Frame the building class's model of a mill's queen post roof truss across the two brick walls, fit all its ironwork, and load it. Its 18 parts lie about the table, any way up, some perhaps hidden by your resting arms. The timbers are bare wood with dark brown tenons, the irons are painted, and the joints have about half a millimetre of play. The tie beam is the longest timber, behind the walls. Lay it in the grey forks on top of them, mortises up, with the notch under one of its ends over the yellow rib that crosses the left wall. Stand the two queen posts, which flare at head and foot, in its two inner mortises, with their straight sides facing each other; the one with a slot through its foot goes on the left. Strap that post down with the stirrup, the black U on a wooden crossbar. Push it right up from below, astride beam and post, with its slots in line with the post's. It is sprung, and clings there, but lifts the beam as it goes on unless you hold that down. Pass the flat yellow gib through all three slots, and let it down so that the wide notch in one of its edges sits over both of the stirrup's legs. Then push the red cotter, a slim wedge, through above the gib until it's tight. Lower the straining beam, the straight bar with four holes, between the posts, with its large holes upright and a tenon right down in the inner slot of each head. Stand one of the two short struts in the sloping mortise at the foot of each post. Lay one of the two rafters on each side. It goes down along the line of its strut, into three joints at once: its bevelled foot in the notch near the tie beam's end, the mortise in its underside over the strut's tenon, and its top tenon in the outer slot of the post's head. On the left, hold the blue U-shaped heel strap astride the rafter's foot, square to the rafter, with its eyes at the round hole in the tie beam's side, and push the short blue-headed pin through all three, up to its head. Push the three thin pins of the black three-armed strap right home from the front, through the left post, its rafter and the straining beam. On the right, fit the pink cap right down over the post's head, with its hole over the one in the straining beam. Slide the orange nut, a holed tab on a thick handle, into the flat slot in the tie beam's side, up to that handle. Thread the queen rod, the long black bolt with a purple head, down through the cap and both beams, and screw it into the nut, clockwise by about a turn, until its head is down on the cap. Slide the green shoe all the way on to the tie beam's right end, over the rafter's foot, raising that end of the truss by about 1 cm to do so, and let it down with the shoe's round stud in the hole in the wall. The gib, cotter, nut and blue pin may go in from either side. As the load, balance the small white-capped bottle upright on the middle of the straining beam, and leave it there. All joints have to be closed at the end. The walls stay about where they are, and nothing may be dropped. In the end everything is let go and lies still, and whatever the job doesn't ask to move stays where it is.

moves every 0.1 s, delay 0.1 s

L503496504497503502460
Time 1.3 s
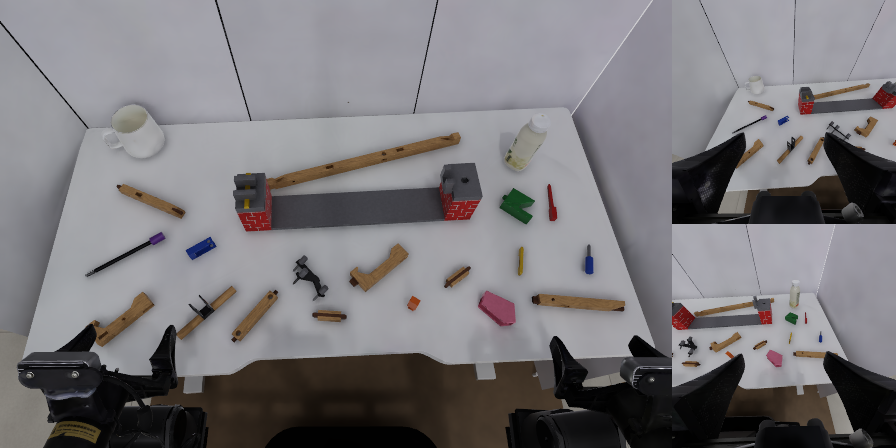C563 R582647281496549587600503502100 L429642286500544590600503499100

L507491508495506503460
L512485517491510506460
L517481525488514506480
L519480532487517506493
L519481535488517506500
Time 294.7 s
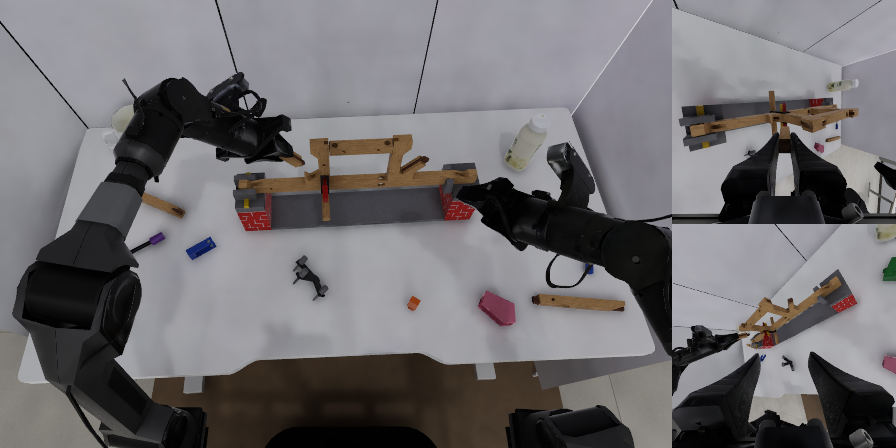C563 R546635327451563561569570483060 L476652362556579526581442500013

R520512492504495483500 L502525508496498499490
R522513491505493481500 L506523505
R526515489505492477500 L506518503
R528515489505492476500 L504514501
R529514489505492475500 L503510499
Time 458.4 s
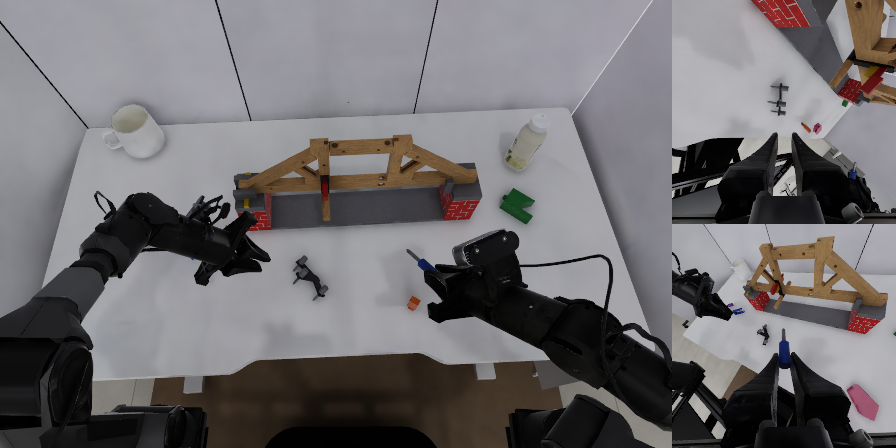C563 R532650306449565556585526546014 L464674321562578506563446556017

R543500512502511489490 L476498507493488498527
R542498512502511490490 L478501507493488498514
R543495510501511490490 L479505507492487498500
R543494509500511491490 L479506507491487497500
R542494507499510491490 L480506507492487497500
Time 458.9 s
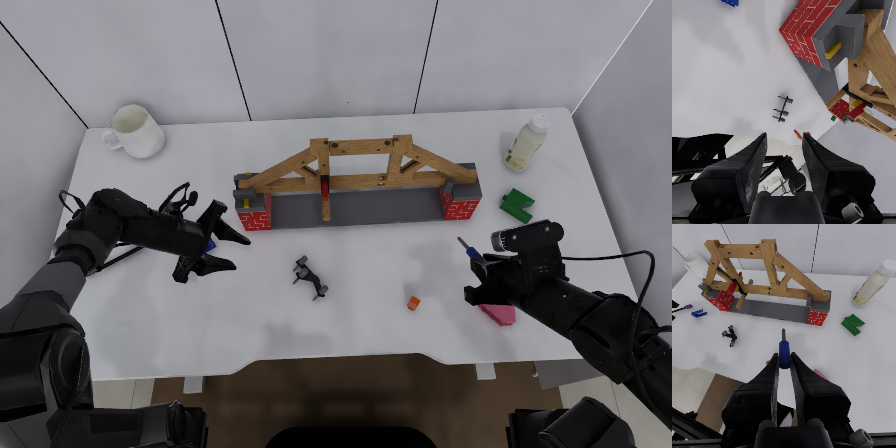C563 R551650311470571564594513531014 L454674324562578510550451571044

R542492506498510492490 L478507508491485496500
R542491504497510493490 L477507509491483495500
R529492502497506496490 L482506507493487495500
R521492501498504498490 L481507506492486495500
R518492501498503499490 L478508507491484494500
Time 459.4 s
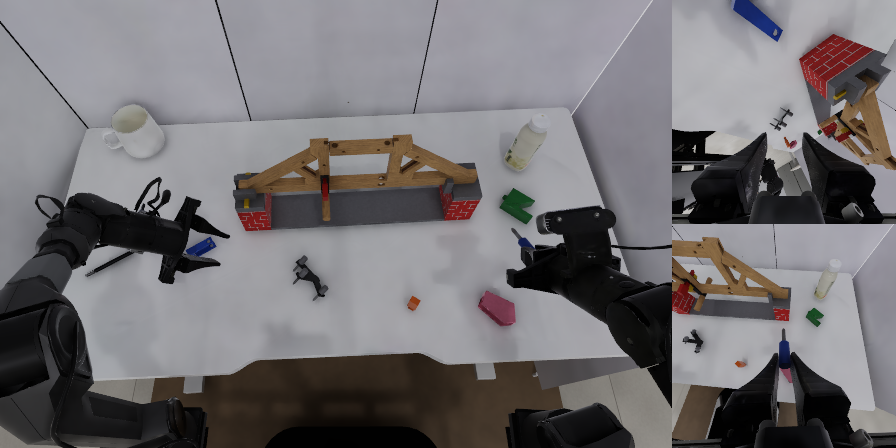C563 R568648314488576564599503516014 L444678327563576514531458585044

R511494501 L473510507490481493500
R504496500 L471512507490479493500
L471512506490479493500
R498499500 L472513505490479492500
R497499501 L472514504490479492500
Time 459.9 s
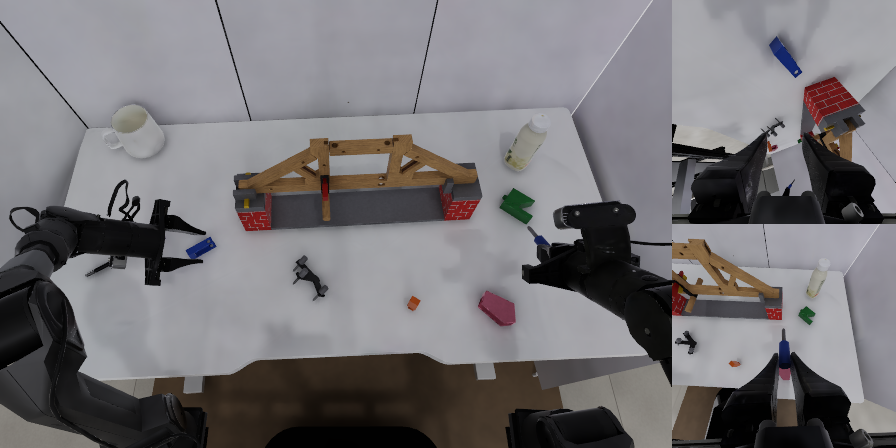C563 R573646314491577563599502513014 L433682330565573522503469595044

R497499501 L472514503490479492500
R498499501 L472515502491479492500
L472516501491479492500
L473518501491479491500
L476518501492480492500
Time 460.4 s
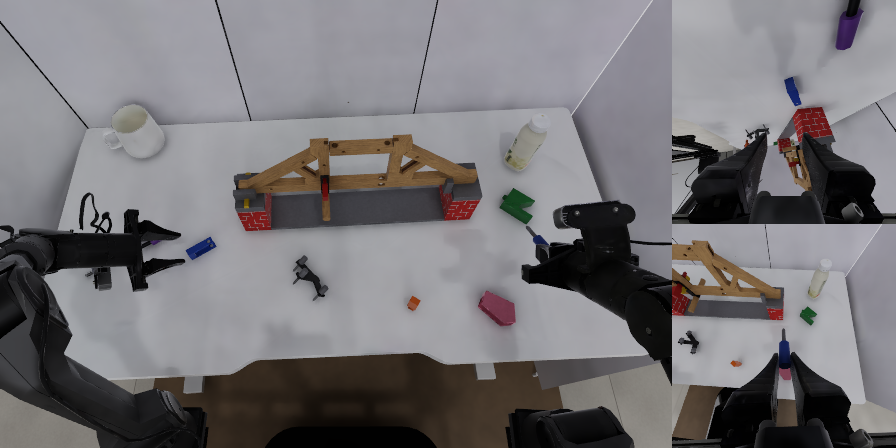C563 R572646314489577563599502514014 L421688330565569531473484595044

L483515500494485494500
L488514500495488495500
L491514500495489496500
L492514500495490496500
L493511500496492497500
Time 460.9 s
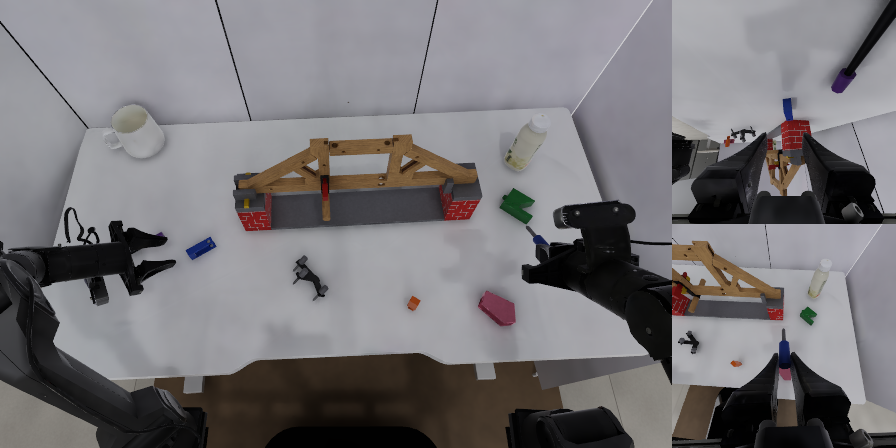C563 R572646314489577563599503514014 L415693331564567538454494589044

L497510500497494498500
L500510501497495499500
L502511501497495499500
L503512501497496499500
L503511501498497499500
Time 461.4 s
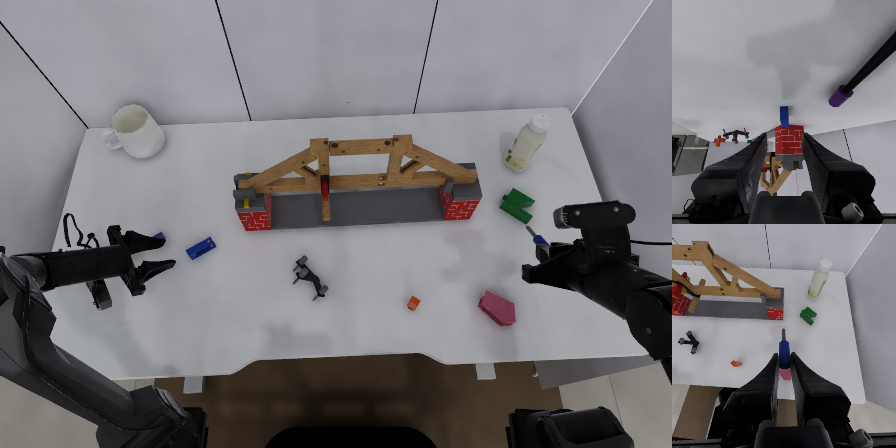C563 R572646314489577563599502514014 L414696331563566540448497585044

L503508500
L503505499
L503504499
L503504499
L503504499
L503503499
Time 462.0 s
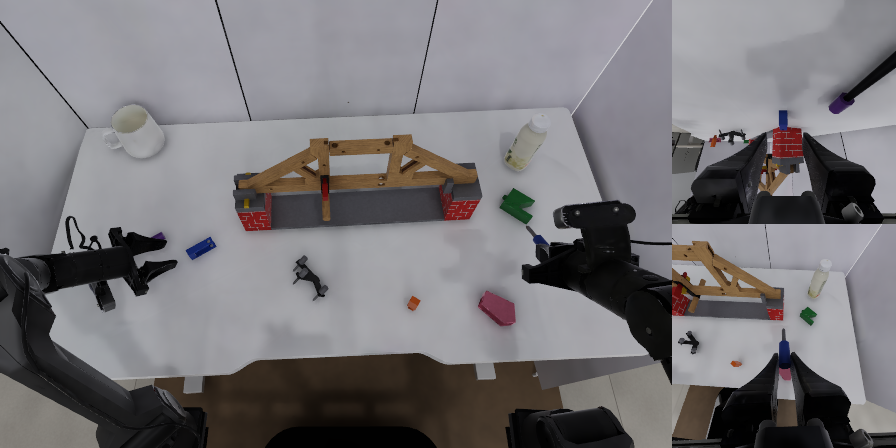C563 R572646314489577563599502514014 L414698332562566541445499584044

L502502499
hold
hold
hold
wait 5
L505505504500500499486
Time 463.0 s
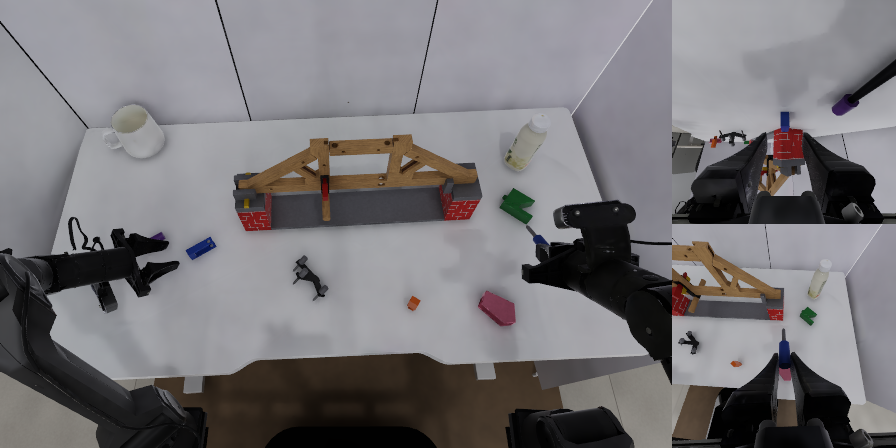C563 R572646314489577563599502514014 L414699331562567541445499584044

L509510507500501499486
L509511507500501500494
L508510507
L507508506
L505506504
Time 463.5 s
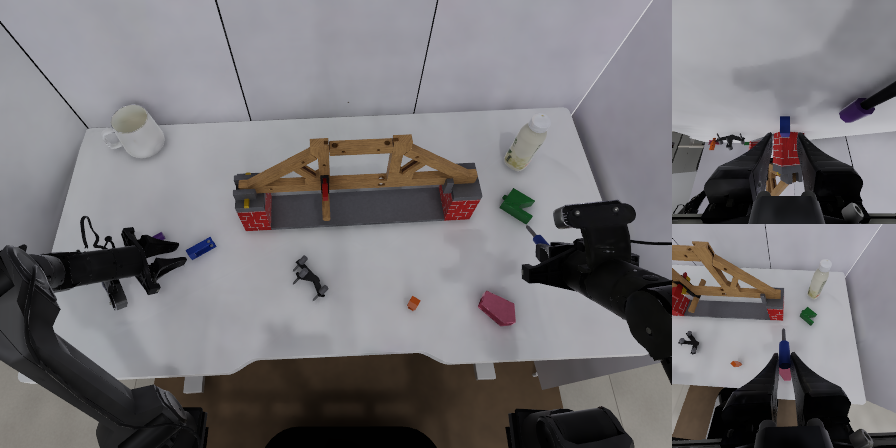C563 R572646314489577563599503514014 L418703334563566540446500584031

L505505504
L505505504
L505505504
L504504503
L503503502
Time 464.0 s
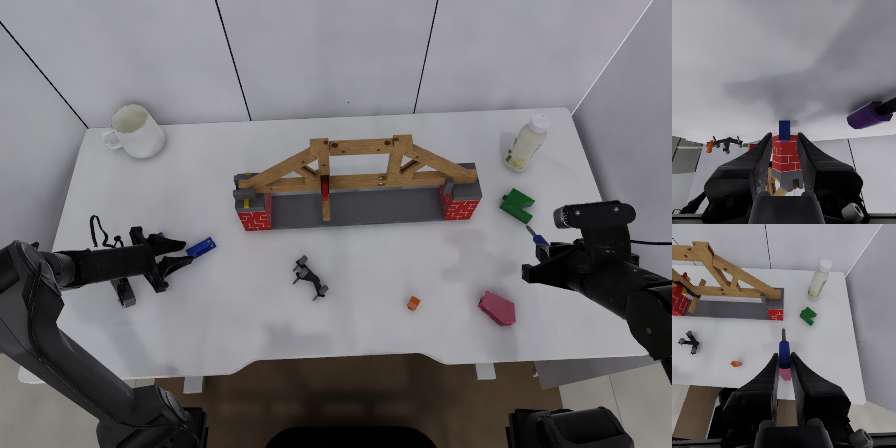C563 R572646314489577563599503514014 L420705335563567540446500584031

L503503502
L502502502
hold
hold
hold
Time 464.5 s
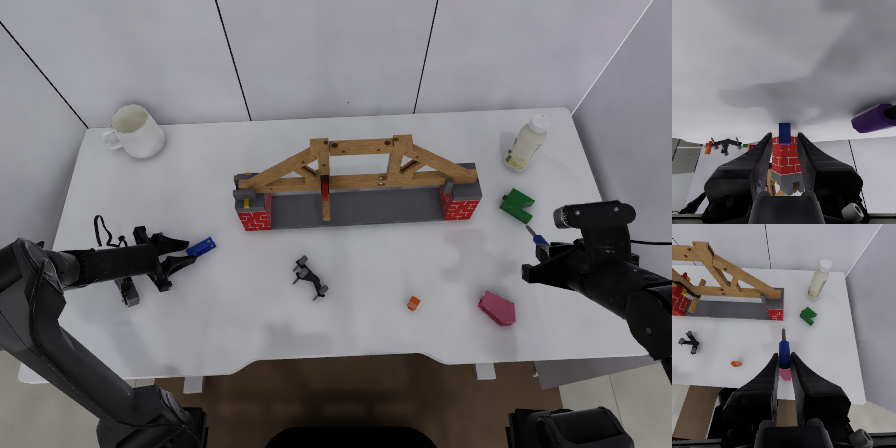C563 R572646314489577563599503514014 L421706336563567540446500584031

hold
L500500500500500500469
L500500500500500500469
L500500500500500500484
L500500500500500500486
L500500500500500500486
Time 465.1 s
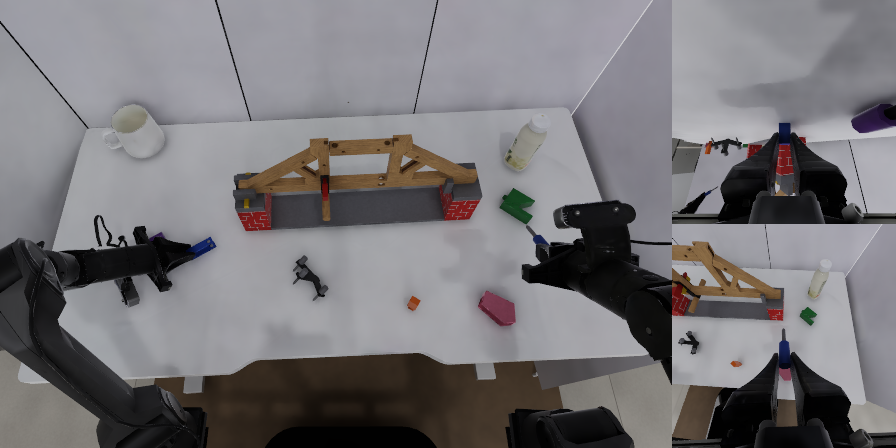C563 R572646314489577563599503514014 L421706336563567540446500584014

L500500500500500500486
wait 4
L500493499
L500486499
L501469502503503503490
L503454505507507507490
L506453507510512510490
L507459509512514512490
L507468509512515513490
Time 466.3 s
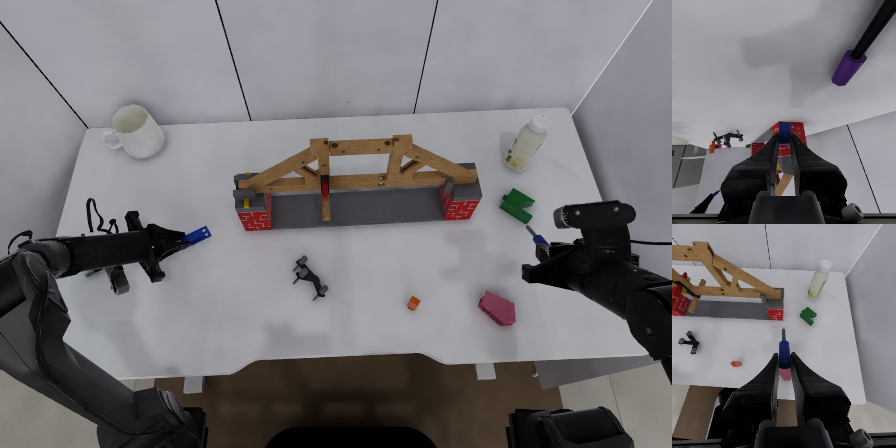C563 R572646314489577563599503514014 L421694338559569542452488587014

L507472509513515514490
L507474509514516515490
L507476510515516515490
L505477511515515516490
L504478512515514517490
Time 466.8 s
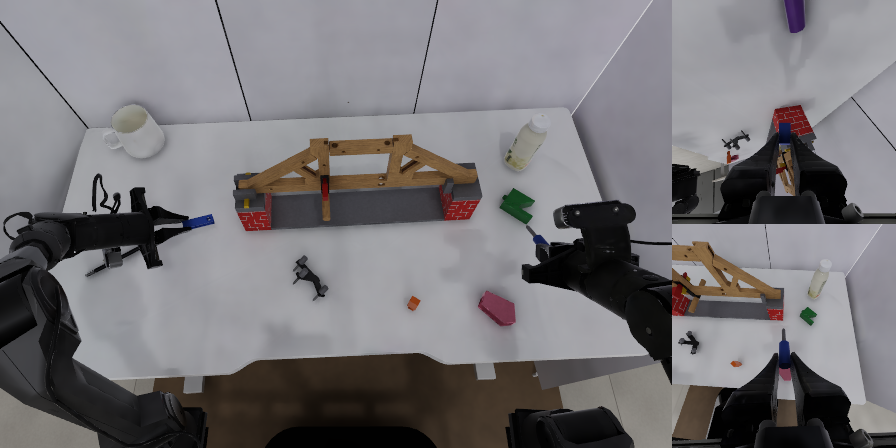C563 R572646314489577563599503514014 L425684343556571542474466591014

L504478512515514517490
L505478512516514517490
L506478512516514516490
L506478512516514516490
L506479512517514516490
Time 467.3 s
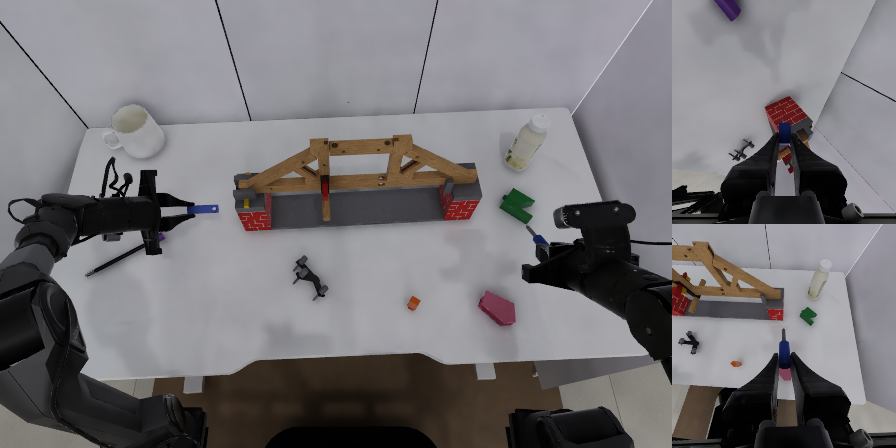C563 R572646314489577563599503514014 L428677348551573546500447585014

L506479512517514517490
L506479512517514517490
L507478512517514516490
L507478512517514516490
L508479512518513516490
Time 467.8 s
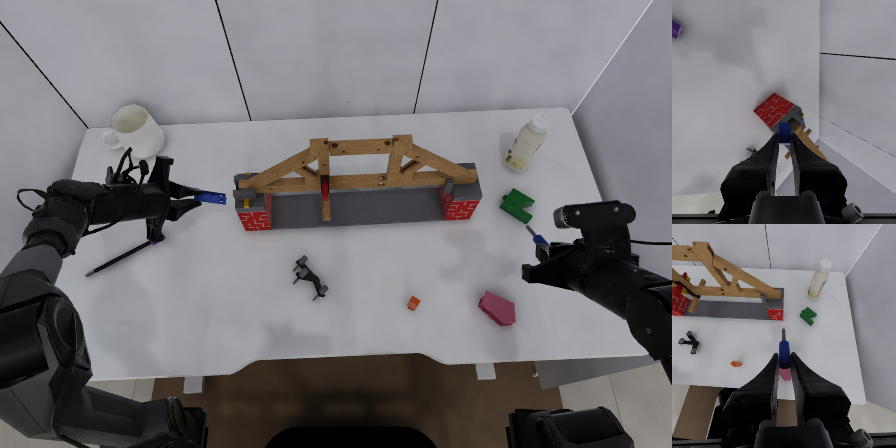C563 R572646314489577563599503514014 L433670352548572551527433569014

L508479511518513517490
L508480511518513517490
L509480511518513516490
L509481511518512516490
L510481511518512516490
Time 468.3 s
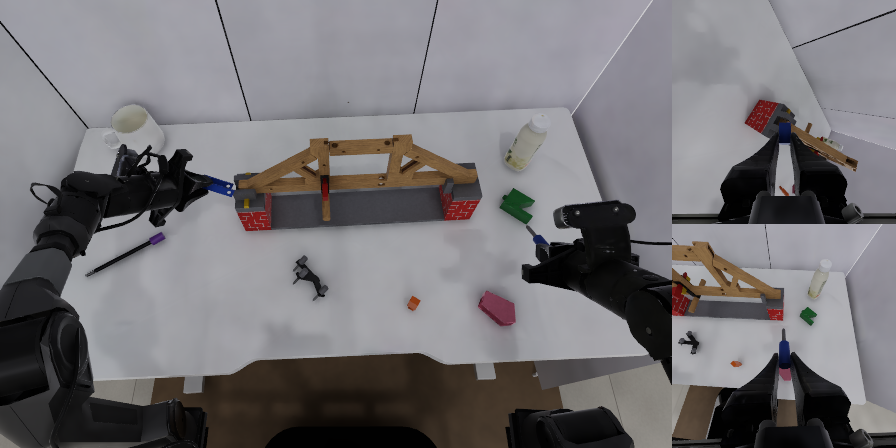C563 R572646314489577563599503514014 L438665356545569557552428546014

L511481511518512515490
L512482510518512515490
L514483509518512515490
L514487508516510514490
L513491506513508511490
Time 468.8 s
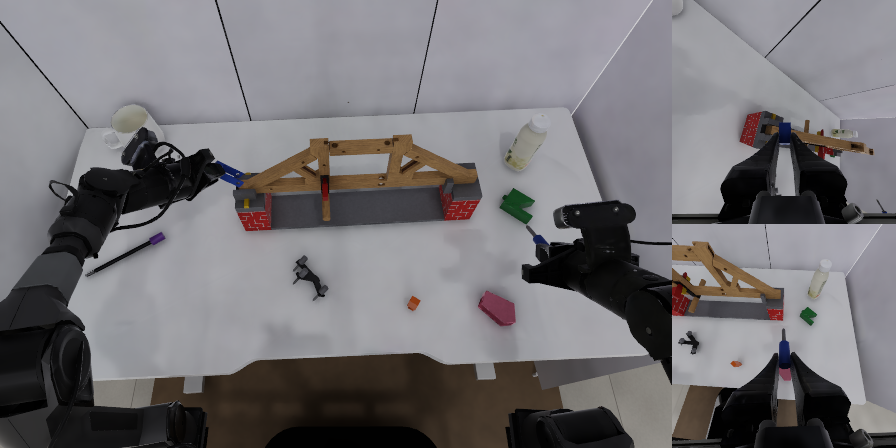C563 R572646314489577563599503514014 L445660359543564564572433519014

L509493505510505508490
L506495504508503506490
L504496503506501504490
L504498502505500503490
L504498502504500503490
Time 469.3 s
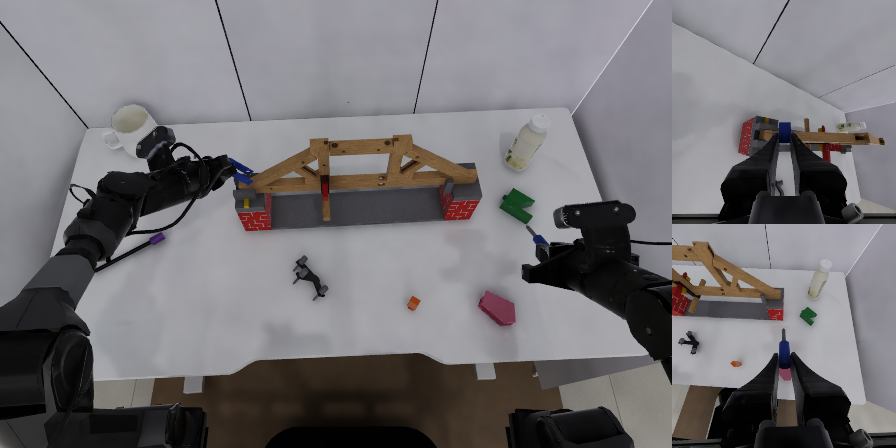C563 R572646314489577563599503514014 L449660361542562566579439507014

L504499502504500503490
L502497502503500502490
L500497502
L499496502
L499496502
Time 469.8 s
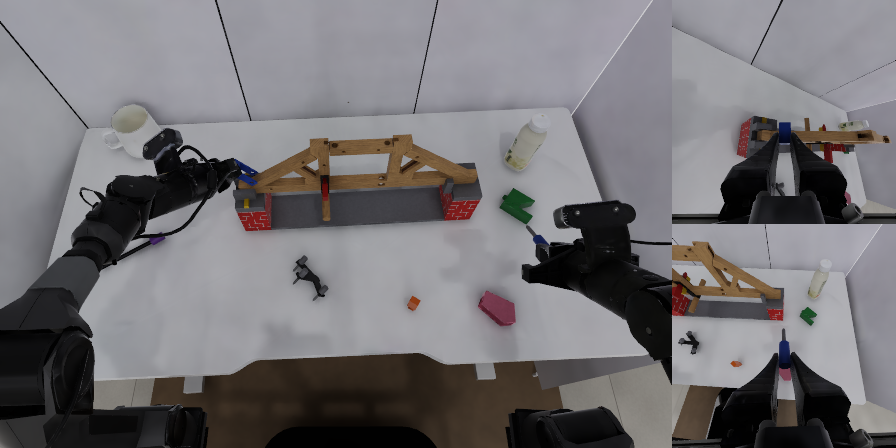C563 R572646314489577563599503514014 L451661361542561567580440505014

L499496502
L498496502
L498496501
L499496501
L499497501
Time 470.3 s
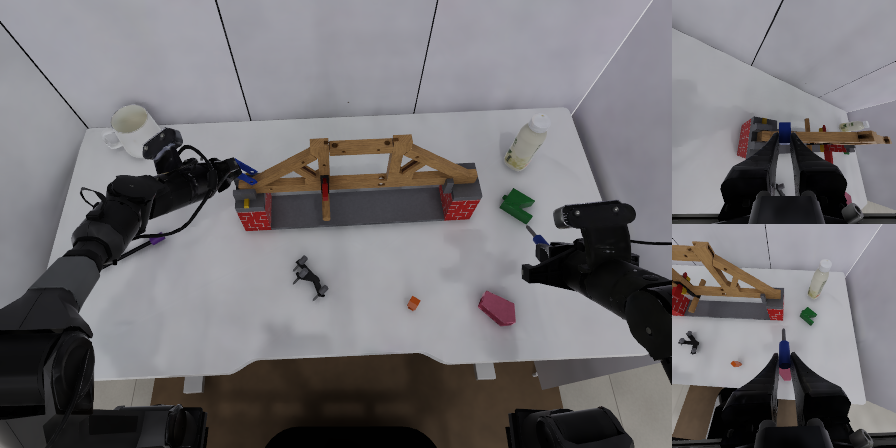C563 R572646314489577563599503514014 L451661361541561568580440505014

L499497501
L499497501
L500497500
L500498500
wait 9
L501500500
L502501499501500500490
L503503499
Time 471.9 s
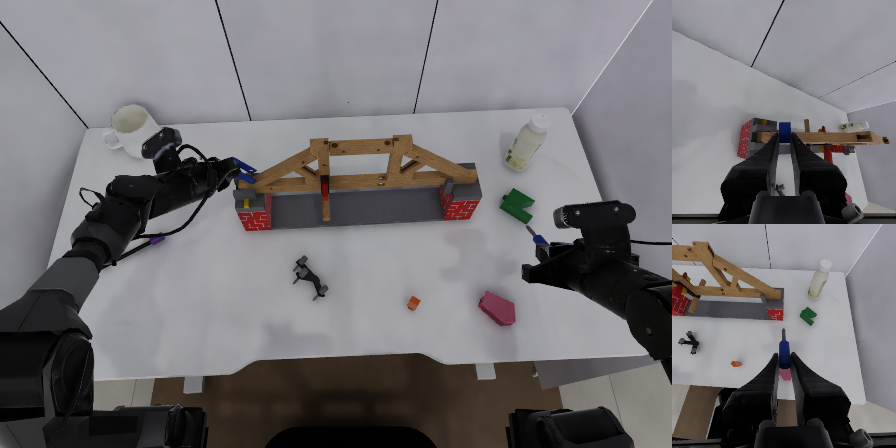C563 R572646314489577563599503514014 L451660361541560569580441504014

L504505499
L504507498
L504508498
L504509498
L504509497
